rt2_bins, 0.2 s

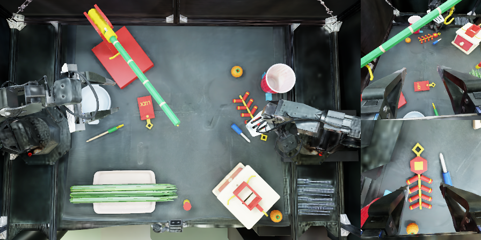R 44 -289 80, -12 -6 -99, -50 87 1, 56. L 94 155 342, 13 -86 -50, -99 -14 -1, 56. Camera -6 4 1005, 6 -2 -100, 0 -100 2

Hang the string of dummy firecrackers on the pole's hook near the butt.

0 128 129 128 128 127 128 26 128 128 128 128 128 128 25
